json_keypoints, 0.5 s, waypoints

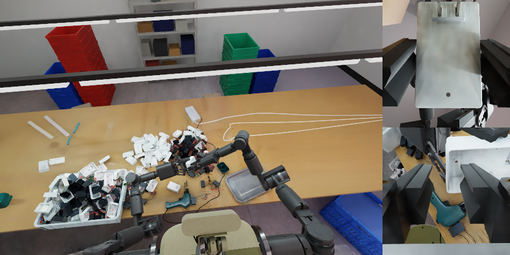R 462 22 323, 15 68 -72, 81 -50 -31, 25. L 505 31 291, 16 -98 14, 45 20 87, 49. Camera -98 48 1245, 69 -4 -73, -9 -100 -3
{"right": {"points": [443.9, -60.2, 408.6, 443.9, 32.8, 329.6, 479.8, 10.4, 315.8]}, "left": {"points": [485.3, 147.8, 274.1, 520.1, 37.7, 321.7, 488.9, 23.6, 261.3]}}

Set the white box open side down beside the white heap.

{"right": {"points": [436.8, -93.8, 444.7, 420.7, 9.1, 371.9, 488.2, -33.1, 345.6]}, "left": {"points": [485.4, 147.8, 273.9, 510.5, 33.3, 302.8, 498.6, 28.0, 279.7]}}
